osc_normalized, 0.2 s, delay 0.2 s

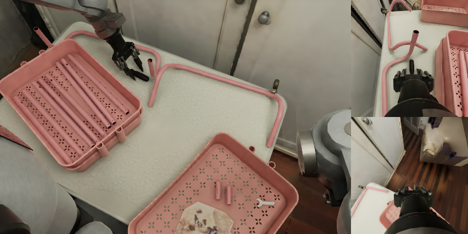R 398 -466 233, 21 -32 -93, -85 -53 -1, 24. L 526 192 14, 1 -48 -87, -100 -4 1, 47. Camera 103 -266 833, 38 26 -89, 57 -82 0

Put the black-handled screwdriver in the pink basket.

[0.000, 0.000, 0.000, 0.000, 0.000, 0.000, 0.51, 0.000, 0.000, 0.000, 0.000, 0.000, 0.000, 0.97]
